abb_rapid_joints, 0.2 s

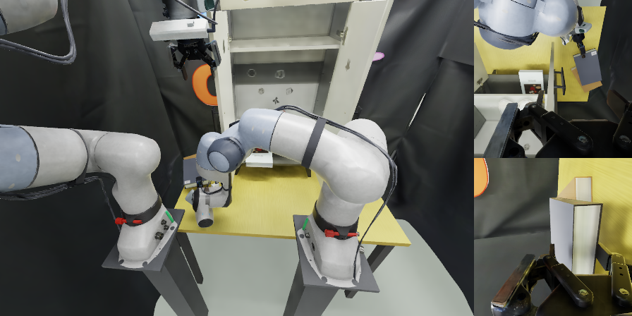R joints 67 84 0 -79 -131 110 78, 428 276 71, 92 35 -15, -14 -4 -99, 62. L joints -9 -58 -21 -138 -13 96 -22, 245 113 708, 24 0 -97, 0 100 -1, 88. Camera -382 -82 862, 80 12 -59, 11 -99 -6
T_ROB_R: MoveAbsJ [67.4,84.3,0.0,-78.9,-130.9,110.1,77.8], vmax, fine, tool0;
T_ROB_R: g_MoveTo 62.0;
T_ROB_L: MoveAbsJ [-8.6,-58.0,-20.9,-138.3,-12.6,95.8,-22.5], vmax, fine, tool0;
T_ROB_L: g_MoveTo 88.0;

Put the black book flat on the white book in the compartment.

T_ROB_R: MoveAbsJ [66.4,84.6,0.3,-77.9,-130.5,112.5,76.4], vmax, fine, tool0;
T_ROB_L: g_MoveTo 87.8;
